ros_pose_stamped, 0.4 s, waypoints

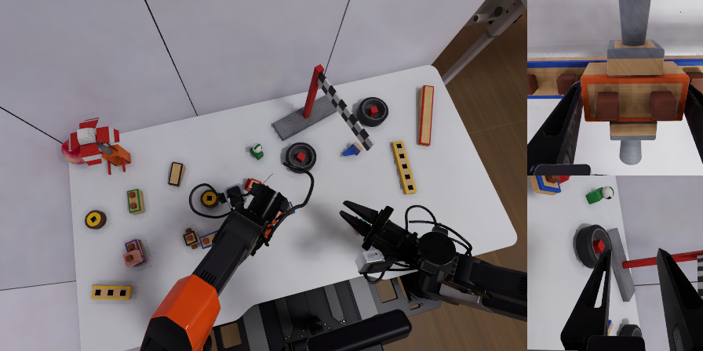R 232 -117 180, 76 60 -25, 44 -19 88, 32. L 267 107 87, 22 2 -97, 12 -99 1, 68. Camera 177 86 823, 27 -7 -96, -26 -97 0
right_pose: {position: {x: 0.2323, y: -0.1169, z: 0.1796}, orientation: {x: 0.490, y: 0.620, z: 0.595, w: 0.145}}
right_gripper: {position: 0.0322}
left_pose: {position: {x: 0.2674, y: 0.1068, z: 0.0867}, orientation: {x: -0.992, y: -0.058, z: -0.112, w: 0.004}}
left_gripper: {position: 0.0683}

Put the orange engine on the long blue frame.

right_pose: {position: {x: 0.2333, y: -0.1168, z: 0.1799}, orientation: {x: 0.489, y: 0.619, z: 0.597, w: 0.143}}
right_gripper: {position: 0.0331}
left_pose: {position: {x: 0.2815, y: 0.1600, z: 0.1017}, orientation: {x: -0.991, y: -0.057, z: -0.123, w: -0.019}}
left_gripper: {position: 0.0639}
